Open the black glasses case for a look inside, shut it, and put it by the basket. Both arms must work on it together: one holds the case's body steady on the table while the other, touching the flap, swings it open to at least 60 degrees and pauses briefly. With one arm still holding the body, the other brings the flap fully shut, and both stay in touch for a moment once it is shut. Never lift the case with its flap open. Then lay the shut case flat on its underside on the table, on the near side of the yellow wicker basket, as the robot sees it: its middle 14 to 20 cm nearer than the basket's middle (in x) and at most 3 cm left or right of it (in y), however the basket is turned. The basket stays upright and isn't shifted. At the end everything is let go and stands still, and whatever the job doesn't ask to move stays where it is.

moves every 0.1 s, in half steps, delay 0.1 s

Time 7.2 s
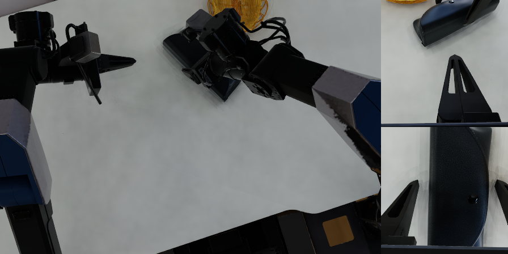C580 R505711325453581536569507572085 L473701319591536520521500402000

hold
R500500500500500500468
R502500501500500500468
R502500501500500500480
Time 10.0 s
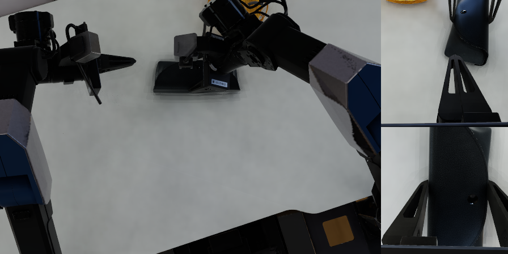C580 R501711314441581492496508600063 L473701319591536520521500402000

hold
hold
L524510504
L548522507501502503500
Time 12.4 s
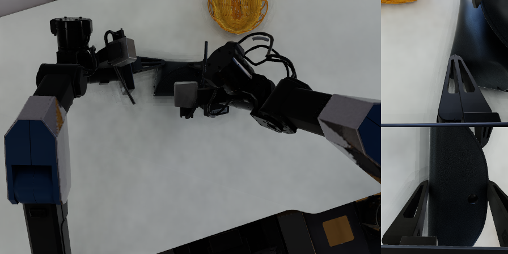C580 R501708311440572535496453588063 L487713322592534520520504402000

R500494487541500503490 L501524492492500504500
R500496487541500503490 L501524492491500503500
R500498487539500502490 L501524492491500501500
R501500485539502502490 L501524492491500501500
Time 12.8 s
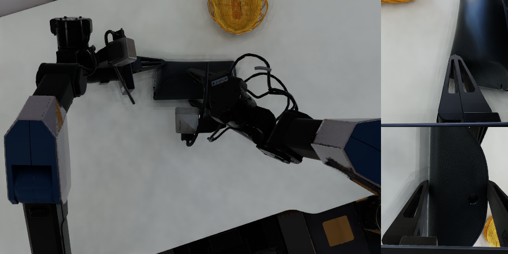C580 R501708308439558554496430571063 L487713322592534520520504402000

R502504486539502502490 L501524492491500501500
R502504488531502502490 L502522492491500501500
R503504490523502501490 L501522492491500501500
R502504494513500500490 L501522492491500501500
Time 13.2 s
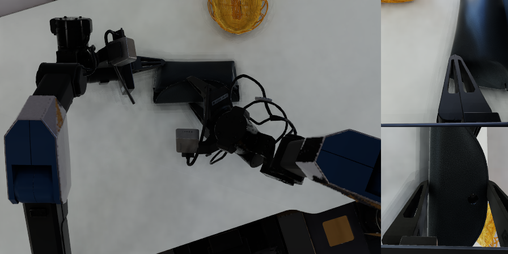C580 R501708306439541568497413550063 L487713322592534520520504402000

L501522490491500501500
L501522490493500502500
L501522492493500502500
L502522492491500501500
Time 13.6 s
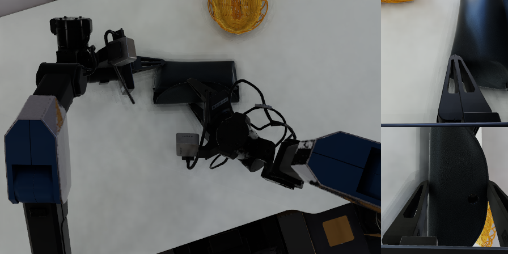C580 R501708305438539568497412548063 L487713322592534520520504402000

L503522490491500501500
L501522490491500501500
L501522492493500502500
L503522490491500503500
L501522490491498501500
L501522490491498501500
L501522490493500502500
L501522492492500504500
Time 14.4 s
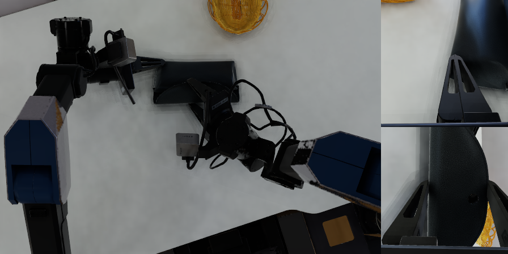C580 R501708305438539568497412548063 L487713322592534520520505402000

L503522490491500503500
L501522490491500503500
L501522490491500501500
L502522492491500501500
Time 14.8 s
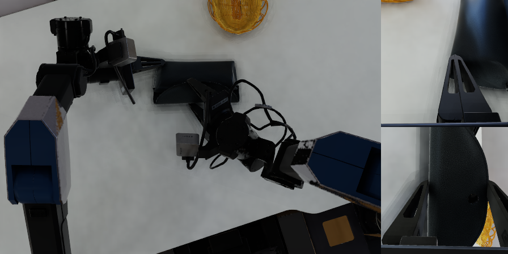C580 R501708305438539568497412548063 L487713322592534520520505402000

R499500504489500501490 L502522492491500501500
R500500506481500500490 L502522492491500501500
R501500511469500498490 L501522490491500501500
R503500511461500498490 L501522490491500501500
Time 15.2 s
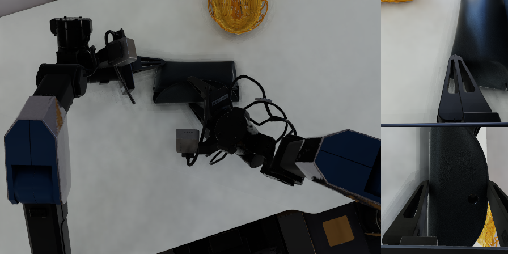C580 R501708306438545565497416555063 L487713322592534520520505402000

R502500513459500497490 L501520490491500501500
R502500513461500498490 L503520490491500501500
R499498515461500498490 L503520490491500501500
R499498515461500498490 L503520490491500501500
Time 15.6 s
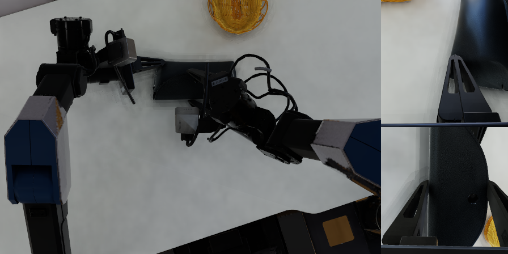C580 R501708309439561550497435576063 L487713322592535520520505402000

R502502513461500498490 L503520490491500501500
R500502513461500498490 L503520490491500501500
R500502513461502498490 L502520492493500502500
R502504513461502498490 L502520492493500502500
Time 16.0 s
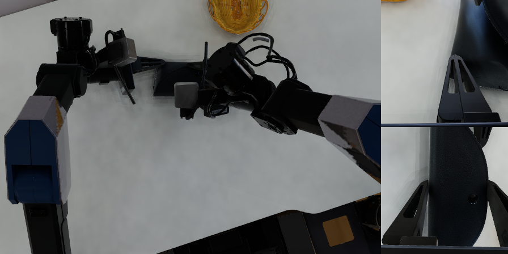C580 R501708311440574531496459591063 L487713322592535520520504402000

R500506513460500500490 L501520492493500502500
R502506513461500498490 L502520492493500502500
R503510511459500497490 L501520492493500502500
R503510511459502497490 L501520492493500502500
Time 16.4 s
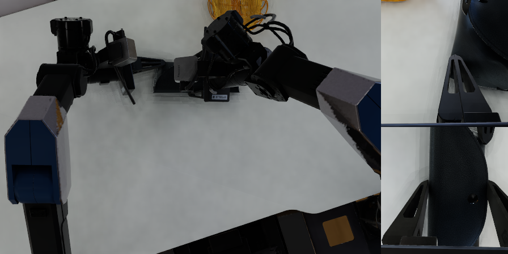C580 R501709313440580509495485599063 L487713322592535520520504402000

R501512511459502497490 L501520492493500502500
R501514511461500498490 L500520494493500502500
R501510509469500498490 L500518494493500502500
R501508509480500498490 L500518494493500502500
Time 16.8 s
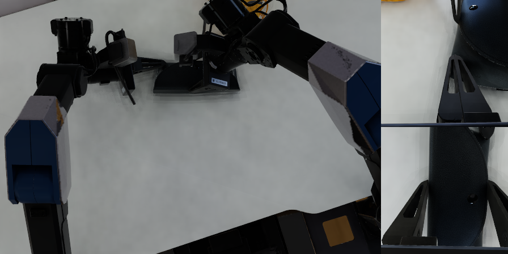C580 R501711314441580487496513599063 L487713322592535520520504402000

R500504506492500498490 L500518494493500502500
R501506504 L500518494493500502500
R501504504 L500518494493500502500
R501502504 L500518494493500502500
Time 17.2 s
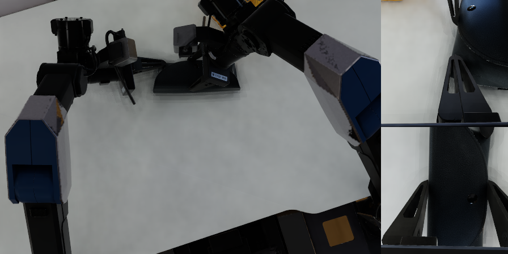C580 R501711315442579482496519598063 L487714322592535520520504402000

R501502504 L500518494494500500500
R501502504 L500518494494500500500
R499502504 L500518494494500500500
R499502504 L500518494493500502500
R499502504 L500518494493500502500
R499502504 L500518494493498502500
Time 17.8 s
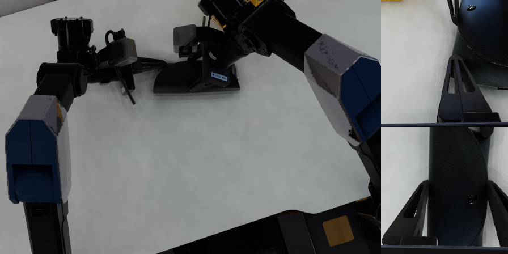C580 R501711315442579482496519598063 L487714322592535520520503402000

L500508494493498502500
R499502504504500501490 L500500494
R499502504 L500496494
R499500502504500499490 L500494494
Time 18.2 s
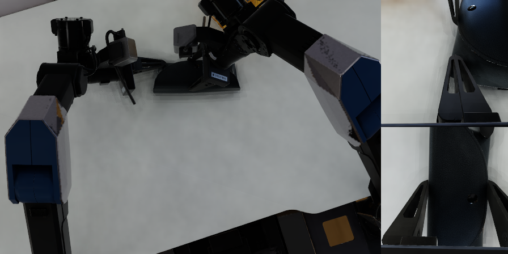C580 R501711315442579482496519598063 L487714322591536520520503402000

R499500502506500500490 L497490495
R499500502506500500490 L496484499
R499500502506500500490 L494480500
R499500502506500500490 L493480502
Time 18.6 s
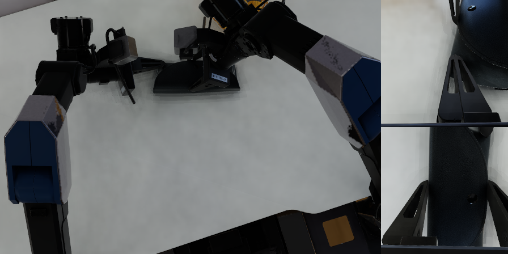C580 R501711315441579483495517598063 L487713321591537519521500402000

L495482503
L497482503
L499484504505502497500
L499482504505502497500
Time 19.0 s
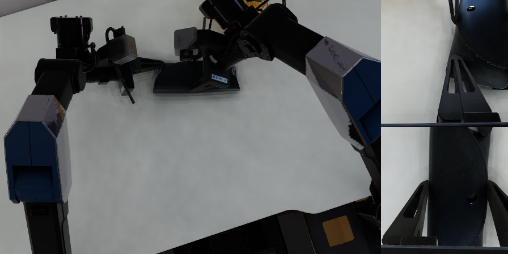C580 R501711315441579484495516599063 L487713321591538518520499402000

L499484504
L499484504
L499484504
L499486504
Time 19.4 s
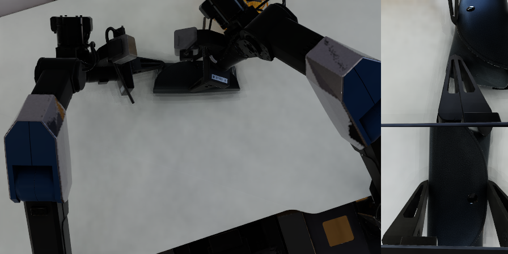C580 R501711315441579484495516599063 L487713321591537518520498402000

L499488502
L499492502
L499494502
hold
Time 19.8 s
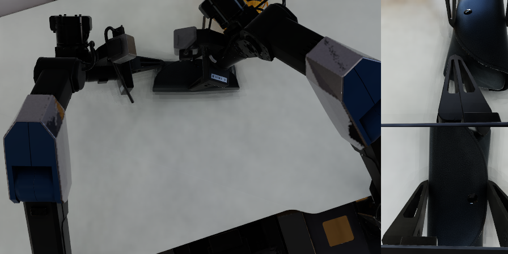C580 R501711315441579486496515599063 L487712321591537518519499402000

hold
hold
R503500499499500497516 L490490505
R501500498501500498516 L478482510
R497496497497500501511 L464476507
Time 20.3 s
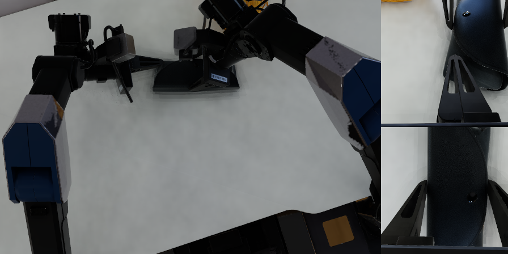C580 R501712316442581487497514599071 L486710322591536517519500402000

R496490494 L460482500
R495490496 L471490499
R497498497506498502500 L478492495
R499502497510500501500 L482494490
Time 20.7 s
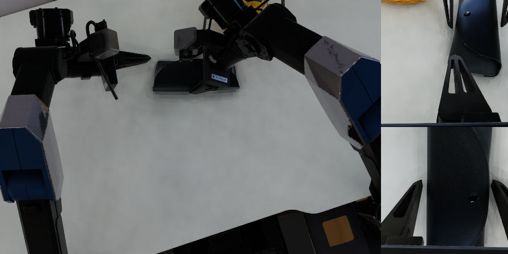C580 R501712316442580486496515599077 L480706322591536518519501402000

R501504496510500501500 L482492490
R497500495508498502500 L484490492
R497498497 L489490496
R499502497508500501500 L491492495
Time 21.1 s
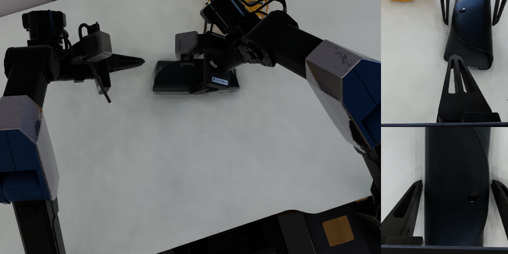C580 R501713316442581490497510599077 L477705320591537518519500402000

R501508498513500500500 L490492492
R499510496513498500500 L488492492
R497506495512500502500 L488492492
R497502497508500502500 L493496496
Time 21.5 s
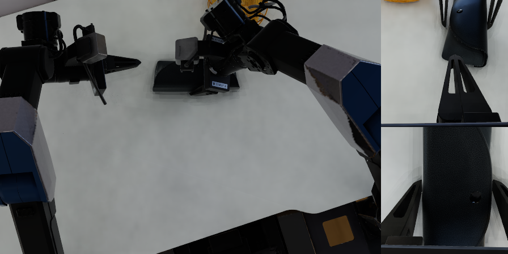C580 R502716316442581496497503600077 L475703318591536518519500402000

R499498496
R498496499
hold
hold
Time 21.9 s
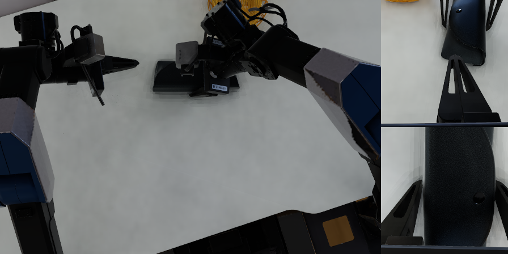C580 R501716315441581498497500600077 L475703318591536518519500402000

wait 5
R500500500500500500460 L500500500500500500540
R500500500500500500460 L500500500500500500540
R502500501501500498460 L500500500500500500540
R502500501500500500460 L500500500500500500540
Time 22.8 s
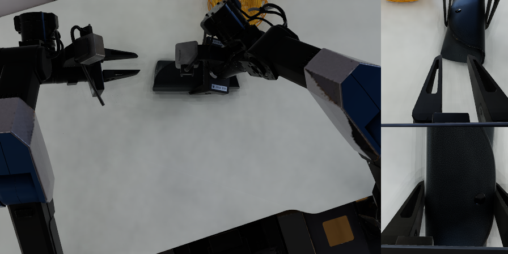C580 R501716315441581498497500600067 L475703318591536518519500402036

R500500500500500500460 L500500500500500500540
L500500500500500500528
L500500500500500500511
hold
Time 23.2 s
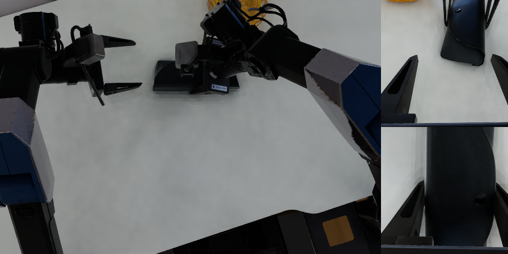C580 R501716315441581498497500600067 L475703318591536518519500402083

hold
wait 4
R508484501
R513466500
R537456502
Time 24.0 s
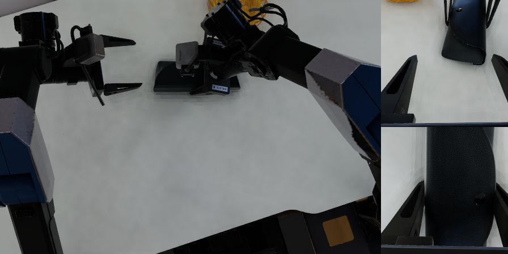C580 R502715315442581497497501600067 L475703318591536518519500402084

R554452507
R571454508
R546468507
R549478505
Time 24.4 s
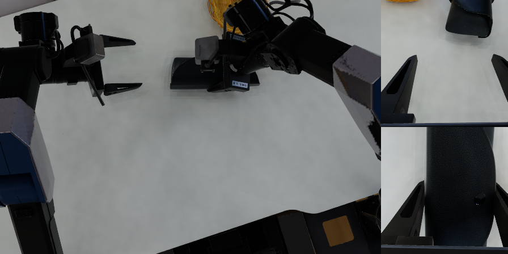C580 R512708315442581497496501600067 L475703318591536518519500402084

R562490503
R579494503
R553490507
R540500507
